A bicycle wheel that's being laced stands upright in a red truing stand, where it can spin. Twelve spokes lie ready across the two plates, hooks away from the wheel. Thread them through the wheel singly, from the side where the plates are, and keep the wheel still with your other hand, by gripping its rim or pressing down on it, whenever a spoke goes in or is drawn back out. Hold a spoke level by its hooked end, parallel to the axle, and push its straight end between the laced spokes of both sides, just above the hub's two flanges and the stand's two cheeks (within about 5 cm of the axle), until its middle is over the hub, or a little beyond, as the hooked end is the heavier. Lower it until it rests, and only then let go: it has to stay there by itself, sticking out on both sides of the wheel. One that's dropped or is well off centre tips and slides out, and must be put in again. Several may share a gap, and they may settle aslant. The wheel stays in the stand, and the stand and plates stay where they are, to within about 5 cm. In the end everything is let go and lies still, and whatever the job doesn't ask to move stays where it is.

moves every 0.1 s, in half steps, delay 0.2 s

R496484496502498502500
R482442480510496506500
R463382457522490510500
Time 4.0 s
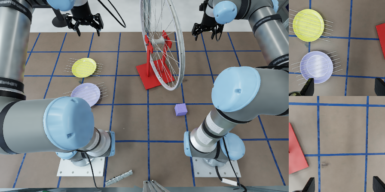C563 R583658422509600501600491502088 L433629396496600502600504505087

R441310423538484515500
R418250381550476521500
R430292395542480517500
R418266361550476519500
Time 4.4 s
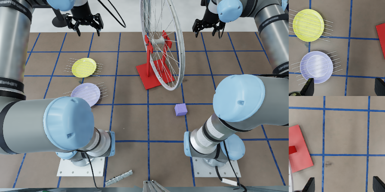C563 R577639415502599515600497507088 L433629396496600502600504505087

R438330391536482513500
R424302353546476515500
R411284317552470515500
R428324345544476511500
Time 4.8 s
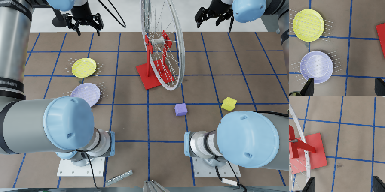C563 R570617402495595530599501515088 L433629396496600502600504505087

R419318317548472511500
R421332309548472511500
R438374347538478509500
R442388351536480507500
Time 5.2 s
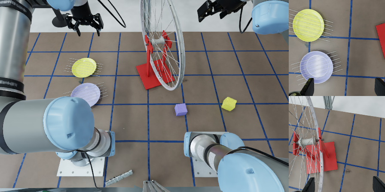C563 R560594382485587548597502526088 L433629396496600502600504505087

R456418383528484506500
R471444418518490504500
R481466448512492502500
R490482472506496500500
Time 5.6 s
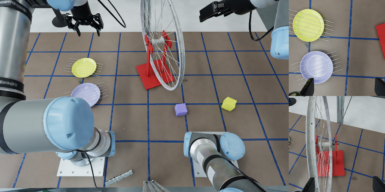C563 R553581364478578558594501534088 L433629396496600502600504505087

R496492486
R498496492
R500498494
hold
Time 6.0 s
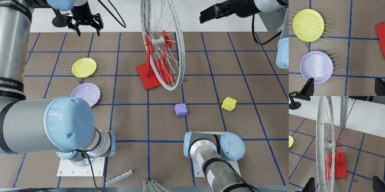C563 R553579362477577560593500536088 L433629396496600502600504505087

hold
hold
hold
hold
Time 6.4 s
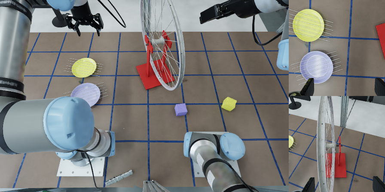C563 R553579361477577560593500536088 L433629396496600502600504505087

hold
R498506506
R492520514502500500500
R482540528504500500500
R471566540508500502500
R457590549512500502500
R445612551516500504500
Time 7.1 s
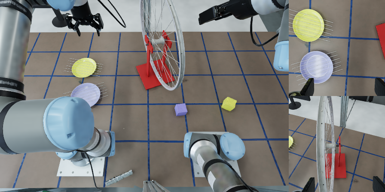C563 R551583364477576561593499536088 L433629396496600502600504505087

R433626543518500506500
R424634531518500508500
R422634517518500508500
R424626505518500510500
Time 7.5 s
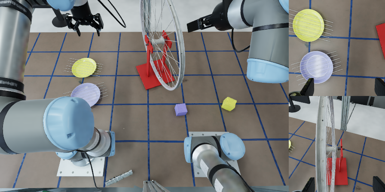C563 R545596369476572565593498536088 L433629396496600502600504505087

R434608497516500510500
R450582493512500508500
R466554493508500506500
R480530494
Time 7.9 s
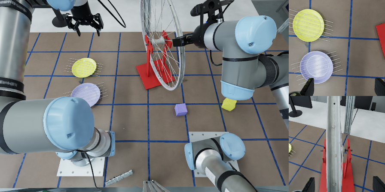C563 R536610370474566570594499535088 L433629396496600502600504505087

R490516496
R494508498
R498504498
hold
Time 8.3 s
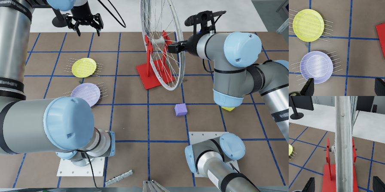C563 R534614370473565571594500535088 L433629396496600502600504505087

hold
hold
hold
R498498500500500500460 L500500500500520500460
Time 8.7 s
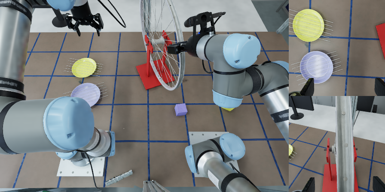C563 R534614369473565571594500535088 L433629396496600502600504505087

R498498500500500500460 L500500500498542500460
R498498500500500500460 L500500500498570502460
L500500500496592502490
R500498502500500500460 L500500500496614502460
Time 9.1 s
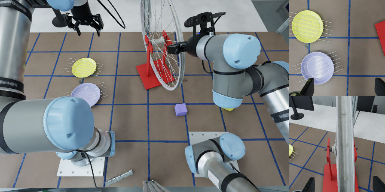C563 R534614369473565571594500535081 L433629396496600502600504495077

R500500502500500500460 L500500500496630504460
R500500500500500500460 L498500500494642504465
R500500500500500500460 L498498498494650504465
R500500500500500500460 L498498498494654504472
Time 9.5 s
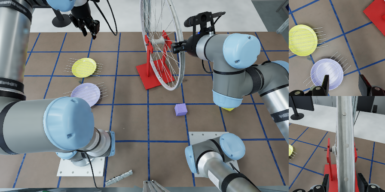C563 R534614369473565571594500535045 L433629396496600502586504449041

R500500500500500500467 L498498498494654504485
R500502500500500500477 L500498500494646502500
R500500500500500500476 L500500500496640502500
R500500500500500500476 L500500500496624502500
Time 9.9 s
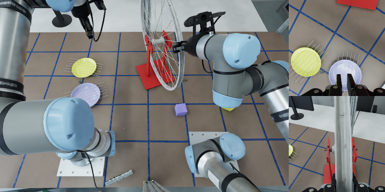C563 R534614369473565571594500535024 L433629396496600502531503405012

L500500500496610502500
L500500500498578502500
L500498498498550502500
L500500500500528500500
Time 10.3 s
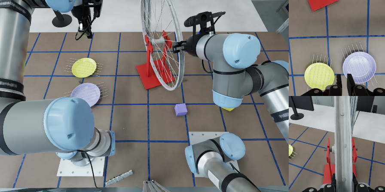C563 R534614369473565571594500535024 L433629396496600502488501401013

L500500500500512500500
hold
hold
hold
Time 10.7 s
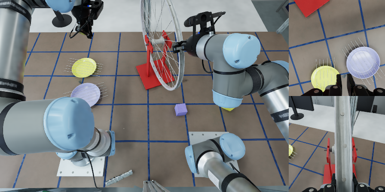C563 R534614369473565571594500535024 L433629396496600502476501403013

hold
L496502504498500500500
L488512522494502496500
L477528548488504490500
L459550583480504484500
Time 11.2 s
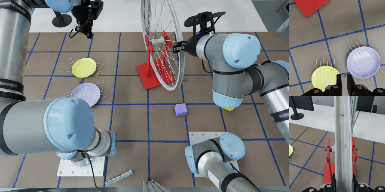C563 R534614369473565571594500535024 L433629396496600502476501403013

L440576613474506474500
L416602641469506466500
L390630662465506459500
L365658672465506451500
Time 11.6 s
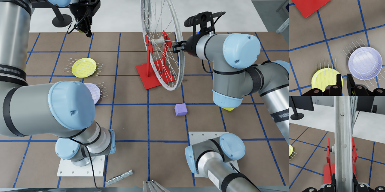C563 R534614369473565571594500535024 L426638409506599491473493404013

L388630634473504460500
L370650632475502454500
L352672628477500448500
L379642600483498458500
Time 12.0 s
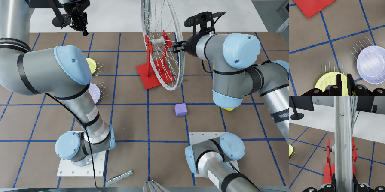C563 R534614369473565571594500535024 L413652425521596480470487406013

L357668600485496450500
L341690594487492446500
L369654572491492456500
L353676566493490452500
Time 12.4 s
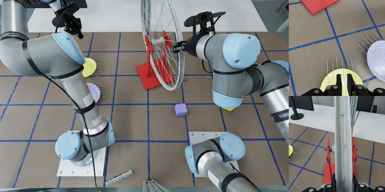C563 R534614369473565571594500535024 L397671438540588473467486406013

L347690554497488450500
L379652540497490460500
L372664532499486458500
L376664522501486460500
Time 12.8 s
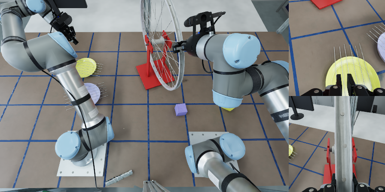C563 R534614369473565571594500535024 L377695447560576474469491405013

L380664514503484462500
L392648508503484466500
L418616503504488474500
L446578501502492482500
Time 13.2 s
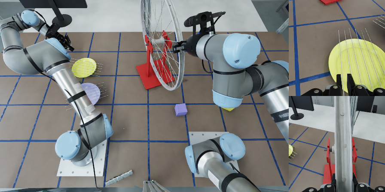C563 R534614369473565571594500535024 L365711449571567478473496404013

L470548498502494490500
L484526498500498494500
L494514498
L496508500
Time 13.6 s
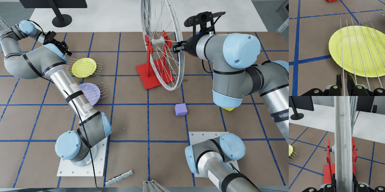C563 R534614369473565571594500535024 L358720449576562481477499403013

L498506500
hold
hold
hold
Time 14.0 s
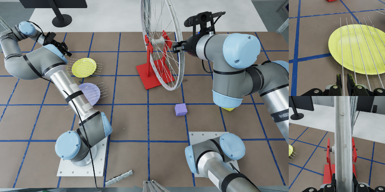C563 R534614369473565571594500535024 L358721449577561481477499403013

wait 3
L504512498500500498500
L508538496498500492500
L510552494498500490500
L508548496498500490500
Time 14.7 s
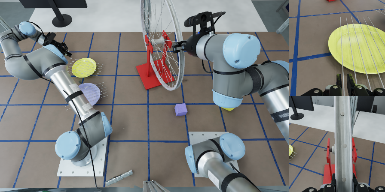C563 R534614370473565571594500535024 L358722449577561481477499403013

L506536496500500492500
L502520498
L502510500
L500504500
